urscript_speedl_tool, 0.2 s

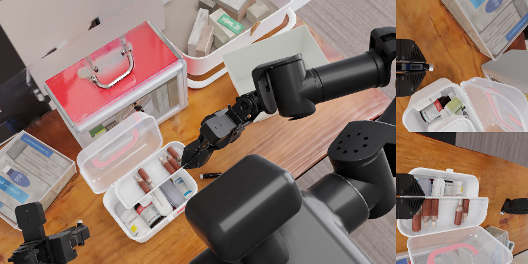R -25 1118 421, -55 78 -30, -63 -15 76, 2. L -285 1135 252, 9 89 45, 97 -19 17, 15. Camera 1305, 0 91 41, 100 0 0

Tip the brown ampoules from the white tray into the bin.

speedl(in_tool([-0.076, 0.012, -0.207, 0.00, 0.01, 0.07]), a=5) # right
rq_move(255) # right
speedl(in_tool([0.000, 0.000, 0.000, 0.00, 0.00, 0.00]), a=5) # left
rq_move(254) # left
